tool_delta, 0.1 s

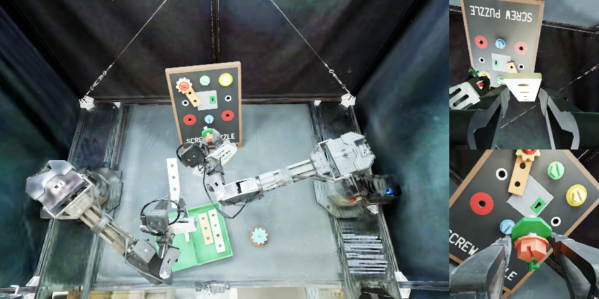R -46 704 396, -23 20 95, 70 -65 30, 39. L -148 753 217, 4 22 97, -99 15 0, 30. Camera 962, 0 90 44, 100 0 0

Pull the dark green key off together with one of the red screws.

R493501486501504489461 L521493470501509503470
